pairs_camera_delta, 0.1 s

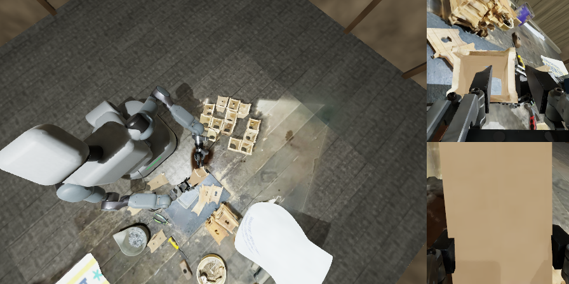R -148 321 1245, 76 -46 45, 63 68 -38, 70. L -100 193 1140, 6 99 14, -62 14 -77, 37. Camera 1449, 0 -17 -98

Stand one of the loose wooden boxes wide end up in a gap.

R: position x=+3 y=-1 z=-4 rotation rx=+0.2 ry=+0.5 rz=-0.1 grip=-41 | L: position x=+0 y=+0 z=+0 rotation rx=+0.1 ry=+0.0 rz=-0.1 grip=-1
